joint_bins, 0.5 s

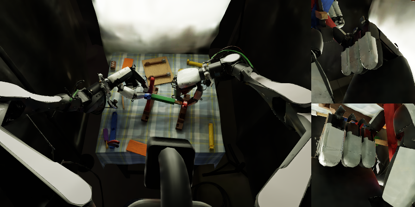R joints -25 -85 109 -93 69 23, 416 -91 36, -78 17 -60, -24 -97 5, 13, tips 45 91 65, 46 52 71, 24 75 6, 38 73 -9, 50 73 -26. L joints 55 -62 72 2 -51 -3, 425 76 97, -24 -97 2, 97 -24 4, 16, tips 39 -93 70, 39 -50 72, 23 -73 11, 38 -73 -4, 48 -73 -18. Camera -12 25 755, 50 1 -86, 3 -100 1

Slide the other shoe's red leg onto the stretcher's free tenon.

129 122 133 127 128 130 0 128 128 128 128 128 128 128 128 128 128 128 128 128 128 128 128 128 128 128 128 128 0 128 128 128 128 128 128 128 128 128 128 128 128 128 128 128
